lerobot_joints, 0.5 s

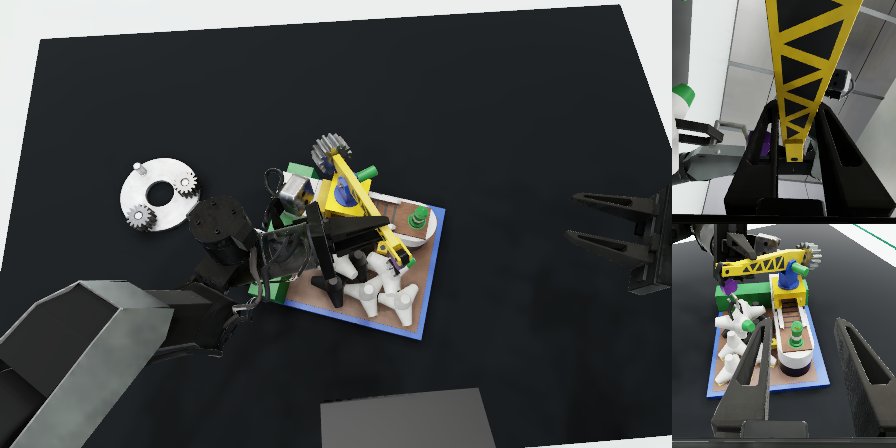R joints -15 74 -35 -68 78 3, 348 -225 268, 43 90 -12, 90 -43 1, 36. L joints -35 108 -56 -65 -49 -89, 372 -21 198, 16 -98 8, 26 12 96, 20. Camera 230 41 677, 30 -2 -95, -7 -100 0
{"right_j1.pos": -15.4, "right_j2.pos": 74.4, "right_j3.pos": -35.3, "right_j4.pos": -68.3, "right_j5.pos": 77.6, "right_j6.pos": 3.2, "right_grip.pos": 38, "left_j1.pos": -34.8, "left_j2.pos": 108.4, "left_j3.pos": -56.4, "left_j4.pos": -64.9, "left_j5.pos": -49.4, "left_j6.pos": -88.8, "left_grip.pos": 21}

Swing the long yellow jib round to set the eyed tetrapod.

{"right_j1.pos": -15.4, "right_j2.pos": 74.4, "right_j3.pos": -35.3, "right_j4.pos": -68.3, "right_j5.pos": 77.6, "right_j6.pos": 3.2, "right_grip.pos": 38, "left_j1.pos": -34.7, "left_j2.pos": 108.9, "left_j3.pos": -55.8, "left_j4.pos": -60.4, "left_j5.pos": -49.1, "left_j6.pos": -71.4, "left_grip.pos": 0}
